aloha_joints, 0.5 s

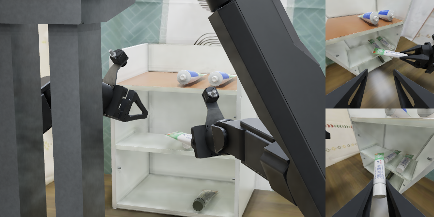R joints 0 29 30 -105 -22 6 18, 383 -90 218, 73 60 -32, 65 -76 4, 27. L joints -9 -4 -18 123 6 -11 -50, 347 49 286, 78 -45 -44, -51 -86 -1, 59. Camera -768 -379 532, 93 30 -20, 31 -95 0
[-0.154, -0.075, -0.312, 2.150, 0.098, -0.200, -0.873, 0.59, 0.008, 0.503, 0.527, -1.839, -0.381, 0.109, 0.314, 0.27]

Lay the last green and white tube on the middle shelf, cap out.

[-0.193, 0.121, -0.320, 2.309, -0.281, 0.116, -1.022, 0.60, 0.025, -0.136, 0.604, -1.604, 0.172, -0.503, 0.401, 0.00]
